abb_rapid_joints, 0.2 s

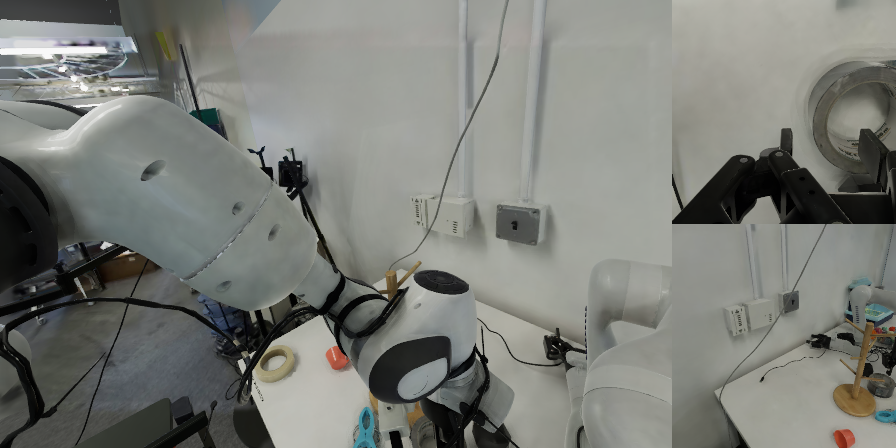R joints -37 38 16 -111 -16 146 29, 574 -222 94, -1 0 -100, 63 78 0, 52. Camera 317 -420 641, 48 81 -32, 82 -55 -15
MoveAbsJ [-36.6,37.9,15.7,-111.0,-16.2,146.0,28.5], vmax, fine, tool0;
g_MoveTo 51.7;

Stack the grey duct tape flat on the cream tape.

MoveAbsJ [-36.7,38.0,15.7,-111.5,-16.7,146.7,29.3], vmax, fine, tool0;
